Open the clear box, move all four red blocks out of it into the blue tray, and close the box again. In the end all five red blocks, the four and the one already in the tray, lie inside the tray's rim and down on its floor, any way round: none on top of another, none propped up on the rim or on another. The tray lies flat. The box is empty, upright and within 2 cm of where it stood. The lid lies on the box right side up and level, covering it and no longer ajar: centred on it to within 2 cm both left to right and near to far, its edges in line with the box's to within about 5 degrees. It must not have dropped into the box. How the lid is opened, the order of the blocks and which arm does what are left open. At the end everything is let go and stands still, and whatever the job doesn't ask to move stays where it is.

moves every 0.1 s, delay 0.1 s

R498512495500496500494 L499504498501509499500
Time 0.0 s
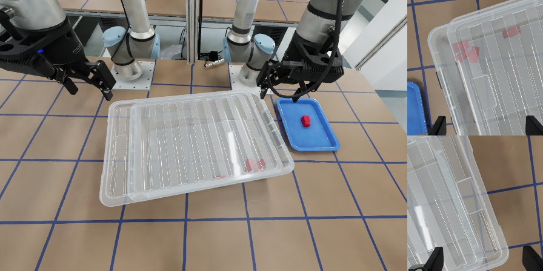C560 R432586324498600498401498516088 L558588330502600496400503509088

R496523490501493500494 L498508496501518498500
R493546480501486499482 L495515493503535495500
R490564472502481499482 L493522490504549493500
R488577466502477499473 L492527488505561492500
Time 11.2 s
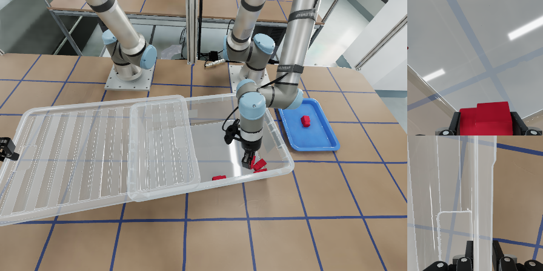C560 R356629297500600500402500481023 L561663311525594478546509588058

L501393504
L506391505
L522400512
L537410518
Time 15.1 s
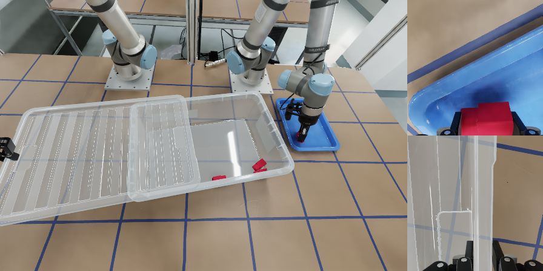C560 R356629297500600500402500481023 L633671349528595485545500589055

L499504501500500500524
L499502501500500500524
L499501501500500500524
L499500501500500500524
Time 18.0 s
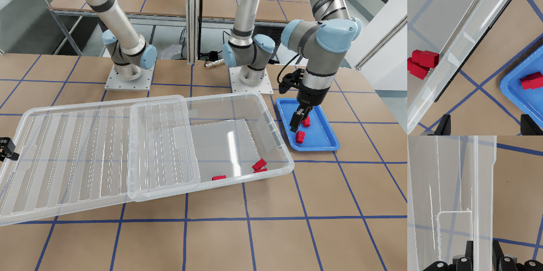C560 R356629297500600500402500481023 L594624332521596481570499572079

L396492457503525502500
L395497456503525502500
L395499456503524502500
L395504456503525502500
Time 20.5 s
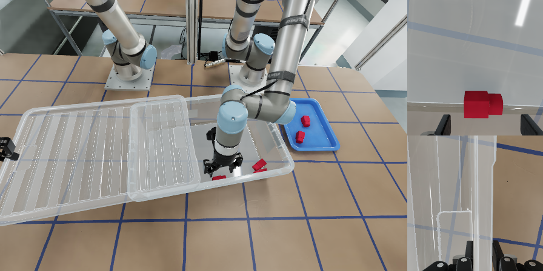C560 R356629297500600500402500481023 L527660296504598481597500523079

L500497499
hold
hold
hold
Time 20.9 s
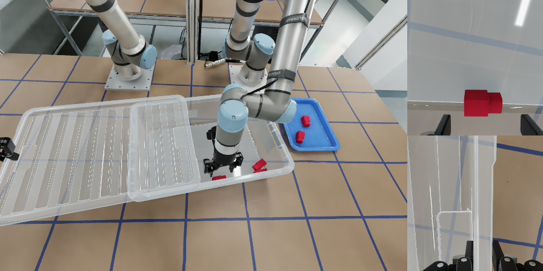C560 R356629297500600500402500481023 L527659296504598480597500523079

hold
L501513496
L502525494500502500500
L502538492
L503547491
L503546492
L503543493
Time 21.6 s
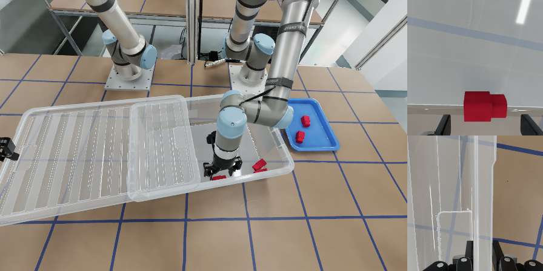C560 R356629297500600500402500481023 L527666294504598480598500522079

L502532496
L502522498
L501513499500500500460
L501508500500500500460
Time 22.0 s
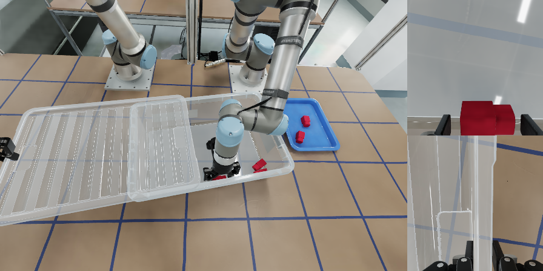C560 R356629297500600500402500481023 L527674292504598480598500522079

L501503501500500500460
L501499502
L500497502500500500460
L500496502500500500460
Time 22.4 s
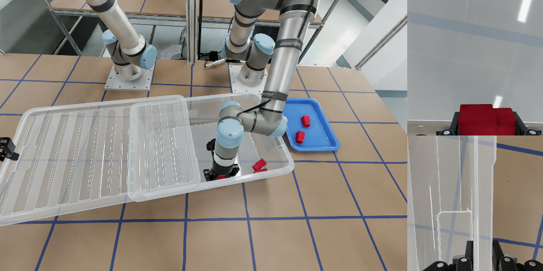C560 R356629297500600500402500481023 L527675292504598480598500522056

L500496502500500500460
L500496502500500500460
L500496502
L500496501
L500496501
L500497501
L500497501
L500497500
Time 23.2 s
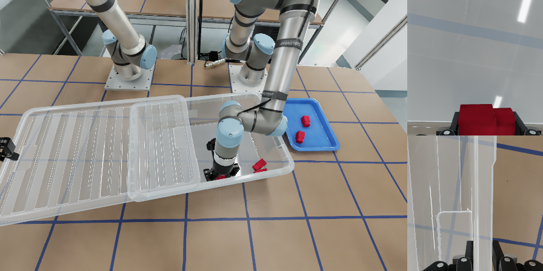C560 R356629297500600500402500481023 L527675292504598480598500522056

L500497500
hold
hold
hold
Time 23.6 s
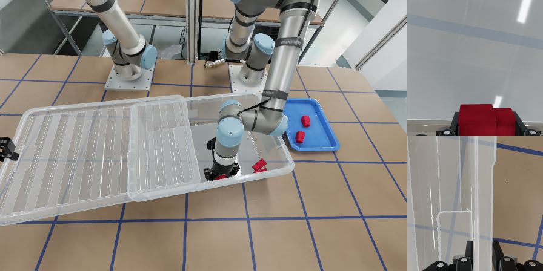C560 R356629297500600500402500481023 L527674293504598480598500522056

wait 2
L499486503
L498471506
L498444511
L497421515
L496404518
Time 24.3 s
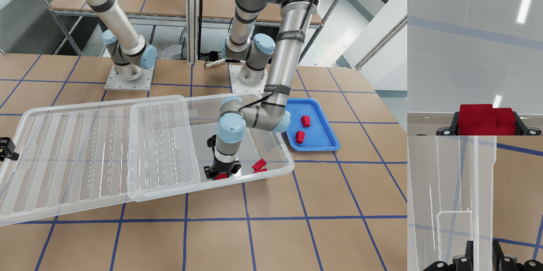C560 R356629297500600500402500481023 L527668294504598480598501522056

L497393519
L507391525
L518392531
L539408540500504500490
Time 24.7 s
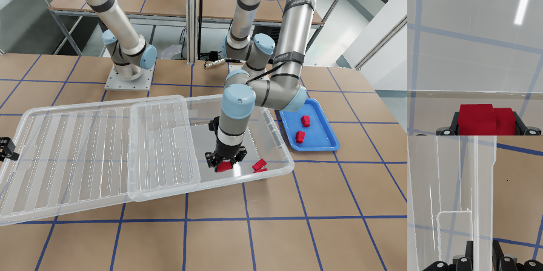C560 R356629297500600500402500481023 L527644298504598480598501522056

L559423547500509500490
L576447553500512500490
L587467557500514500490
L594482558500514500490
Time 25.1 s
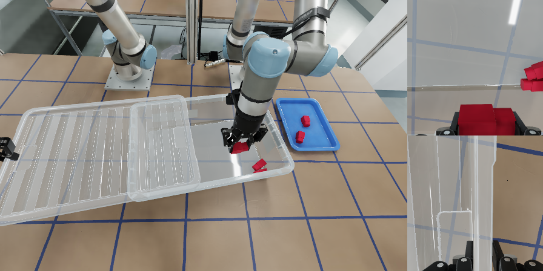C560 R356629297500600500402500481023 L540624308503598479599501516056

L598491559500514499490
L600497559500514499490
L601500559500514500490
L601506559500515500490
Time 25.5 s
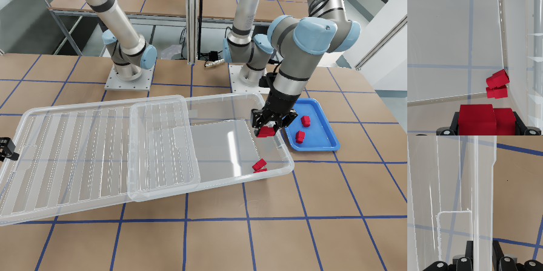C560 R356629297500600500402500481023 L560621320501598479600500506056

L600511559500515500490
L599521558500515500490
L597529557500515500490
L593540555500513500490
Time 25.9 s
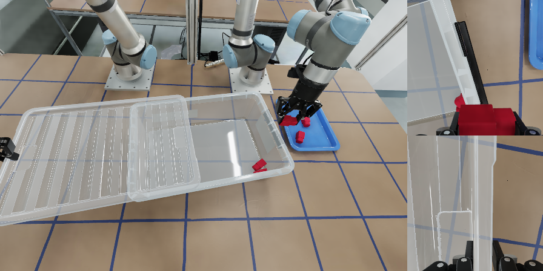C560 R356629297500600500402500481023 L588623336498598479600500492056

L590549553500512500490
L585560549500511500490
L581568547500511500490
L576575544500510500490
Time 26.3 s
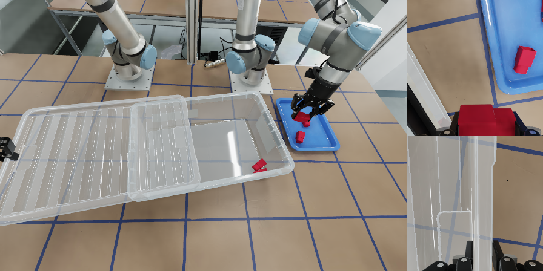C560 R356629297500600500402500481023 L607632347496598480598500482056

L572580542500510500490
L561572536500509500490
L551562531500507500490
L535543522500505500490
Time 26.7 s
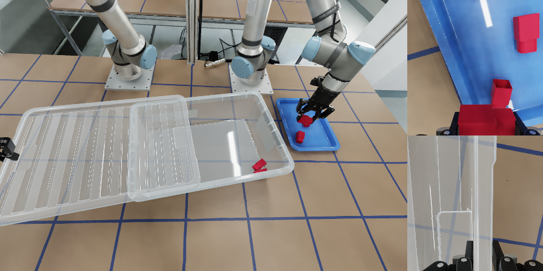C560 R356629297500600500402500481023 L628652358495598480596500473056

L522528514500503500490
L511516508
L505508504
L502504502
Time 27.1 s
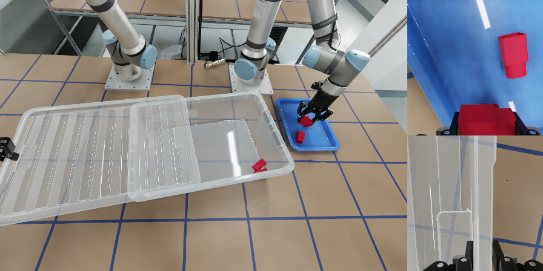C560 R356629297500600500402500481023 L634660362494598480595500470056

L501502501
hold
hold
hold
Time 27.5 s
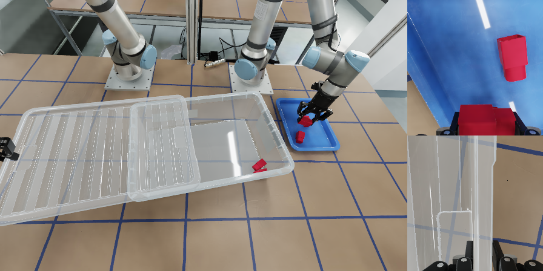C560 R356629297500600500402500481023 L635661363494598480595500470056

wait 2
L499510500
L499521500
L499531500
L499538500
L499537500
L499534500
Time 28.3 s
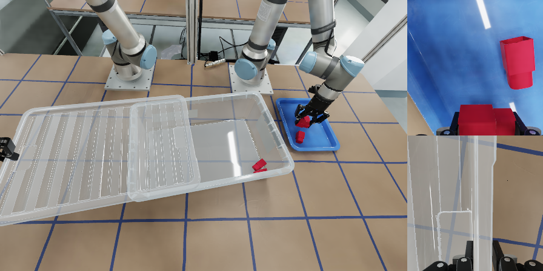C560 R356629297500600500402500481023 L635667363494598480595500470056

L499525500
L499518500
L499510500500500500523
L500504500500500500523
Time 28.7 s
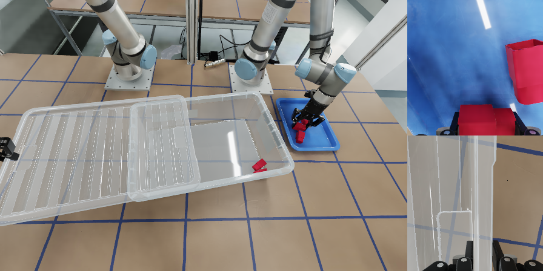C560 R356629297500600500402500481023 L635674363494598480595500470056

L500501500500500500523
L500500500500500500523
L500500500500500500523
L500500500500500500508
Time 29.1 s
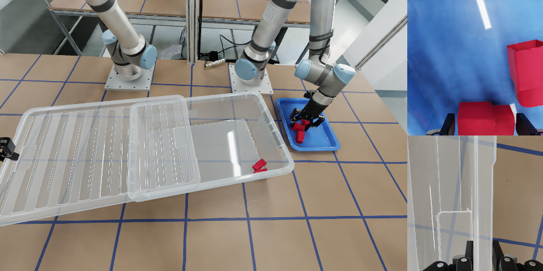C560 R356629297500600500402500481023 L634675363494598480595500470075

hold
hold
L499486499
L498472499
L491448494500499499500
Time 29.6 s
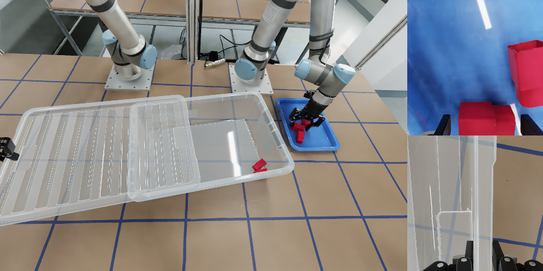C560 R356629297500600500402500481023 L634675363494598480595500470079

L484429489499497498500
L473416483499495497492
L464409478499494496492
L456408473499493495488
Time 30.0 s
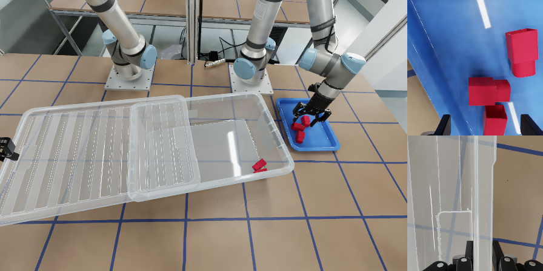C560 R356629297500600500402500481023 L632662361495598480596499471079

L450408470499492494488
L441415465499492494487
L434422461498492494491
L426435456498489492493
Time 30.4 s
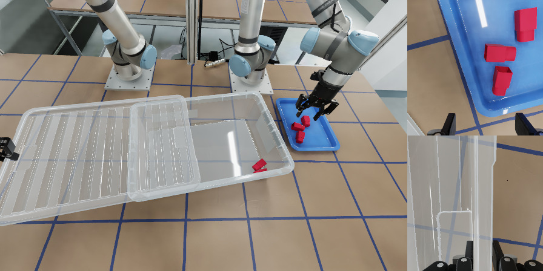C560 R356629297500600500402500481023 L621641354500598479597495477069

L420445452497487491495
L415459449497484489500
L411469447497483489500
L409481445496483489500
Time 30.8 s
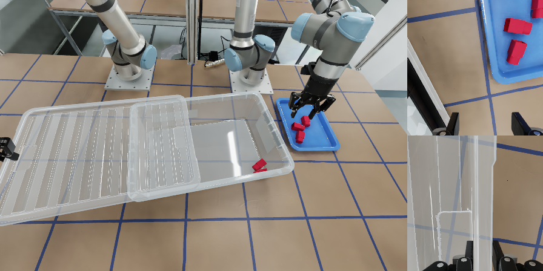C560 R356629297500600500402500481023 L601625342510597479599488488062

L407488443496483489500
L410502441496483488500
L412513439496482487500
L426533438497485489500
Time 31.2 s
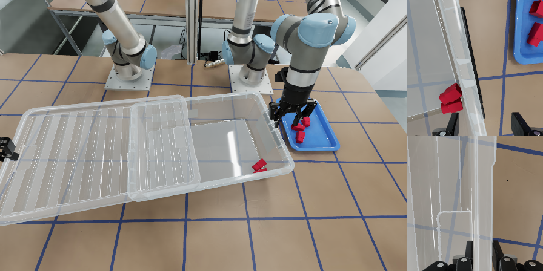C560 R356629297500600500402500481023 L580622329522595479598478503062

L438551438497488491500
L461569443498492494500
L480583448498495496500
L497591455499497498500
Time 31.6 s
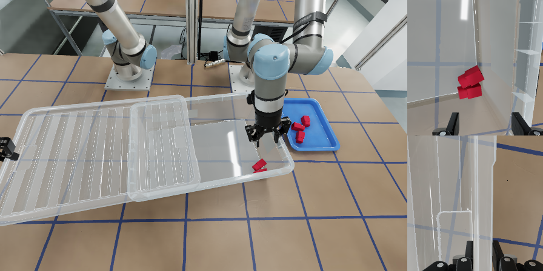C560 R356629297500600500402500481023 L565632314531593480595471514062

L509595460
L514584468
L516572475
L512550484
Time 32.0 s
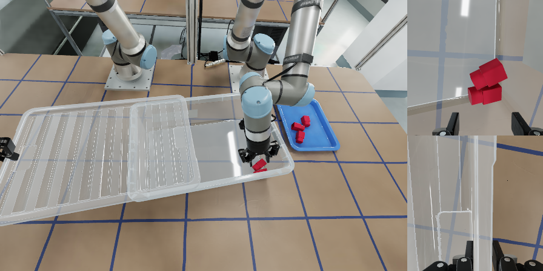C560 R356629297500600500402500481023 L565654304533592480594470516062

L508532491
L505517495
L503509498
L501504499
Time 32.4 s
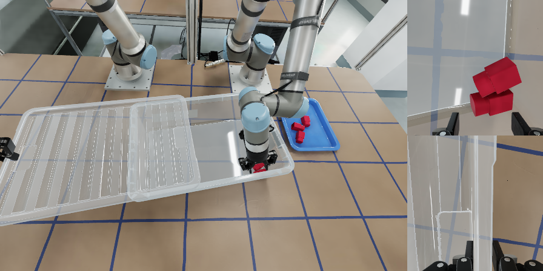C560 R356629297500600500402500481023 L568663301533592480594470516062

hold
L499498500
L499496501
L499496501
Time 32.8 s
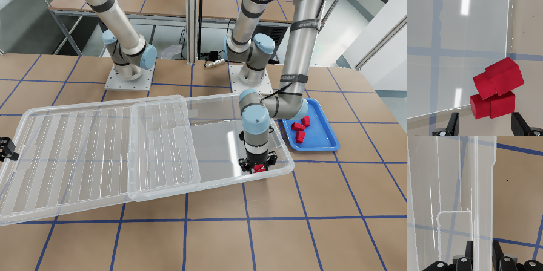C560 R356629297500600500402500481023 L568665301533592480594470516062

L499496501
L499496500
L499497500
hold
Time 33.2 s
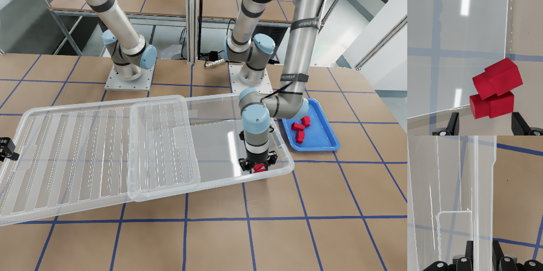C560 R356629297500600500402500481023 L568664301533592480594470516062

hold
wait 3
L505511497
L509521494500501500500
L510525494
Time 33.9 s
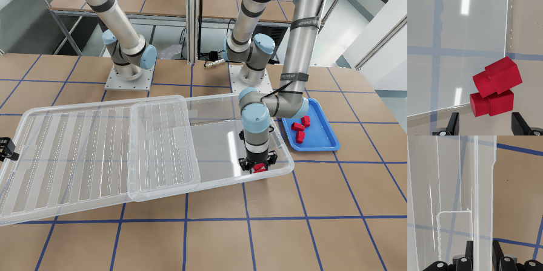C560 R356629297500600500402500481023 L568664301533592480594470516062

L510525495
L507521497
L504517499
L502513500
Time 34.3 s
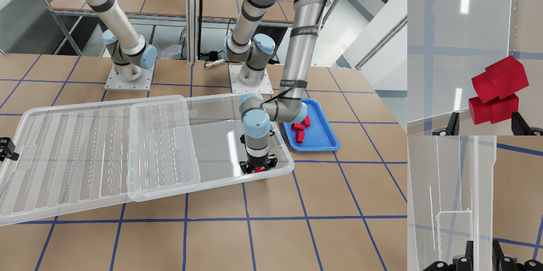C560 R356629297500600500402500481023 L570669299533592479594470515062

L501509501
L501506501
L501504501
L501503501
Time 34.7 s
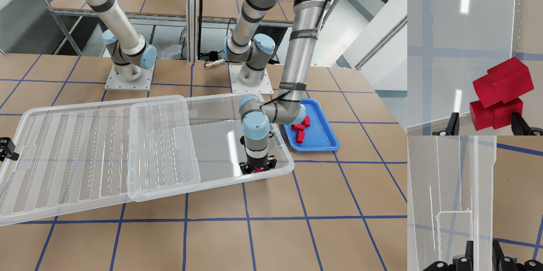C560 R356629297500600500402500481023 L570671299533592479594470515062

L501503501
L501502501
L501502501
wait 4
L497501500
L494501500
L491501500
L489501499
L487501499
L486501499
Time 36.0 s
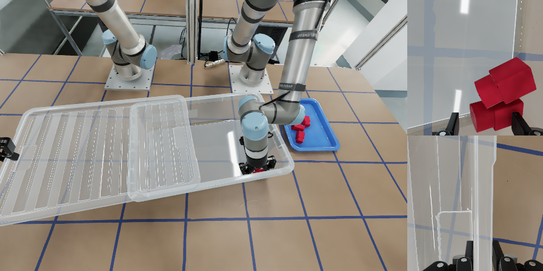C560 R356629297500600500402500481023 L569671299533592479594470516062

L486501499
L486501500
L486501500
L486501500
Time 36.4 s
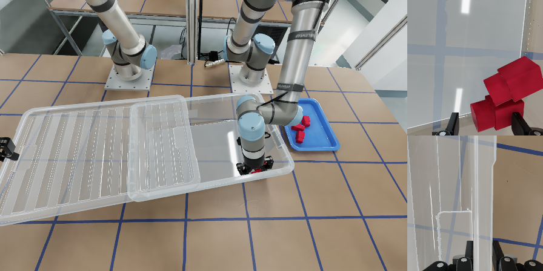C560 R356629297500600500402500481023 L567671299533592479594470516062

L486501500
L485501500
L485501499
L485501499
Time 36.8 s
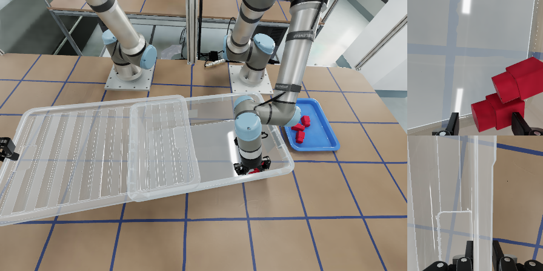C560 R356629297500600500402500481023 L564671298533592479594470516062

L488499500
L491497500
L494493500
L496489500
